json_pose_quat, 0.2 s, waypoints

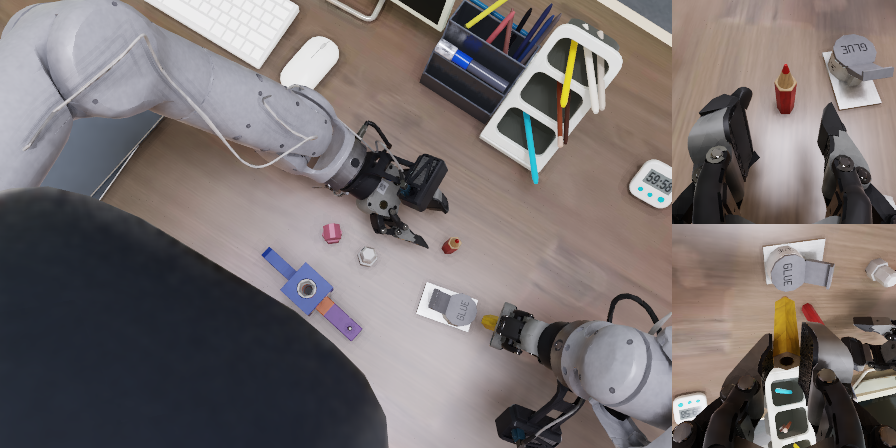R 319 -226 157, 2 31 -95, -21 93 30, 19. L 398 -75 81, 4 -90 -43, -100 -5 1, 45. Camera 194 -44 967, 15 9 -98, 54 -84 0
{"right": {"position": [0.319, -0.226, 0.157], "rotation": [0.025, -0.105, 0.982, 0.155], "gripper": 0.019}, "left": {"position": [0.398, -0.075, 0.081], "rotation": [0.370, 0.615, -0.580, 0.385], "gripper": 0.045}}

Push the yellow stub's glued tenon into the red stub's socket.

{"right": {"position": [0.318, -0.227, 0.157], "gripper": 0.000}, "left": {"position": [0.399, -0.078, 0.080], "rotation": [0.369, 0.609, -0.583, 0.391], "gripper": 0.046}}
